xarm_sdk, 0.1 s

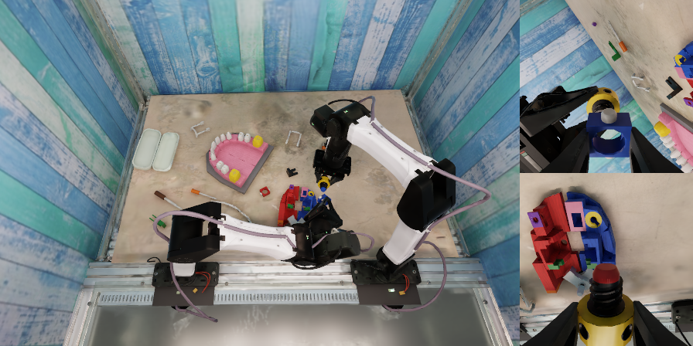R 240 -124 158, -17 11 -98, -25 -97 -6, 36. L 162 -111 164, 90 -27 -35, -15 57 -81, 28. Camera -176 59 924, 50 1 -86, -1 -100 -2
right.set_servo_cartesian([239.6, -123.9, 157.8, -176.5, 10.8, -14.1])
right.set_gripper_position(335)
left.set_servo_cartesian([161.7, -111.2, 163.7, -113.6, 28.4, -118.3])
left.set_gripper_position(259)

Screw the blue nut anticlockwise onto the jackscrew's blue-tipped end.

right.set_servo_cartesian([240.6, -123.0, 154.8, -176.7, 11.0, -13.9])
right.set_gripper_position(0)
left.set_servo_cartesian([175.4, -109.1, 166.3, -110.9, 27.8, -115.2])
left.set_gripper_position(158)
